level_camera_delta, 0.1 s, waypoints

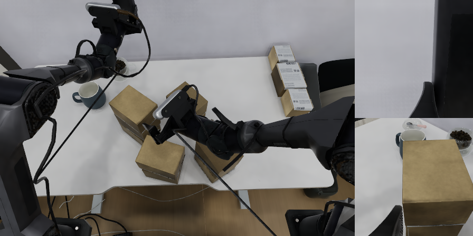R -64 524 303, -69 46 56, 63 0 77, 99. L -172 415 607, 20 -7 98, 98 0 -20, 62. Camera 770, -2 88 48, 100 3 0

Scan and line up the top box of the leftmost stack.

R492500500500499500501 L501501500500501500483
